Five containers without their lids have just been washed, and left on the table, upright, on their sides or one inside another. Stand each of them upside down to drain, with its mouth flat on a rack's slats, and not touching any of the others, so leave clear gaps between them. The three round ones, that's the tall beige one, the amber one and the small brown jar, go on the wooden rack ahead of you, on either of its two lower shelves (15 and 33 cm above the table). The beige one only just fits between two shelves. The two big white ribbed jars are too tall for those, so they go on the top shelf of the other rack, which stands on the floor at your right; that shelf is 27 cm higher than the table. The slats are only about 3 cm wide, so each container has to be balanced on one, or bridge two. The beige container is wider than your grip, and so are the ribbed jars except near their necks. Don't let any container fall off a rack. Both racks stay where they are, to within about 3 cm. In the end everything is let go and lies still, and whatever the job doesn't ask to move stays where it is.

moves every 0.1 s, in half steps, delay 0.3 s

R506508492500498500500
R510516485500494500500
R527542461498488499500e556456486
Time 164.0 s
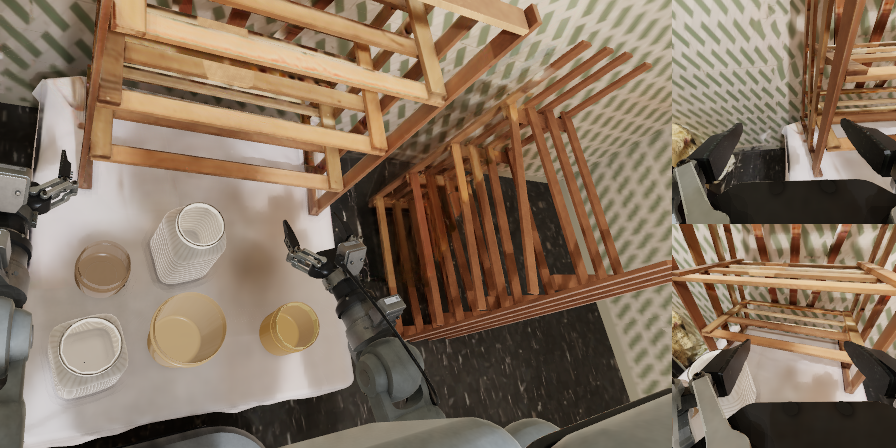C553 R579678345465527590593499536101e639653191 L469679349489528595599500511100e489670187

R541558445497484497500e567440481
R556582426494480493500
R562590416493478496500
R565598413490480494500
R564600411490484494500
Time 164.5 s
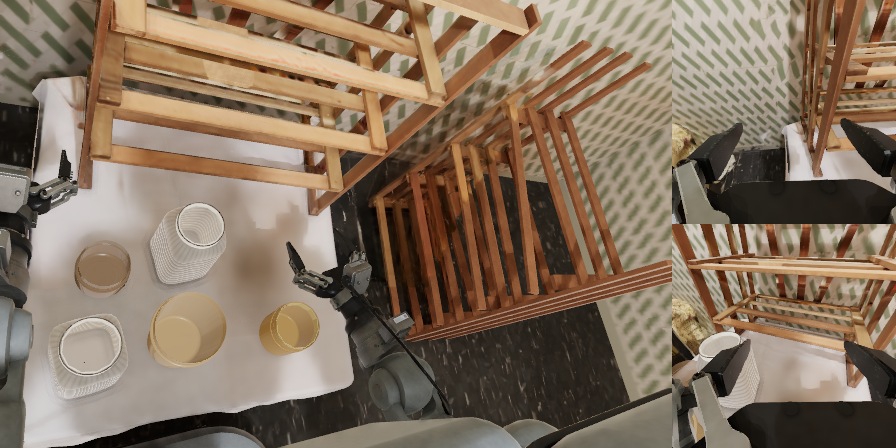C553 R585686334454527585588499548101e648644188 L469679349489528595599500511100e489670187

R558598409491490496500
R555600408489496497500
R547604414489500497500
R541608418491504496500
R534616428493506496500
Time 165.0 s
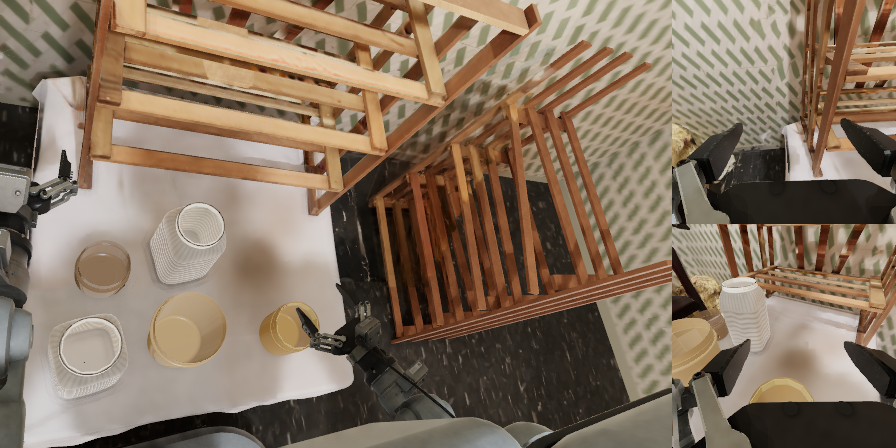C553 R598708312444533576581500559101e655634184 L469679349489528595599500511100e489670187

R529624434493508496500
R523612450495508497500
R521600457495510497500
R515568473497506497500e469530502
R509546481498504499500
